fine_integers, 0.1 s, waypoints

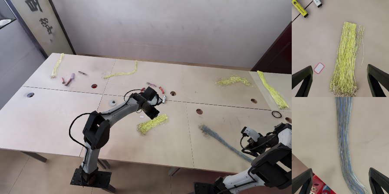R 234 -534 126, 14 20 -97, 74 -67 -3, 84. L 400 35 143, 33 -34 -88, -71 -71 1, 83. Camera -95 53 900, 63 3 -78, 9 -100 3
23438,-53430,12643,-27424,-12117,-3200,8431,39976,3463,14272,26542,-10957,6645,8333

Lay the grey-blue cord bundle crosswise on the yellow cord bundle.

23074,-55536,5825,-26458,-14581,-2710,8380,37693,10954,19617,27607,-8669,7209,8309
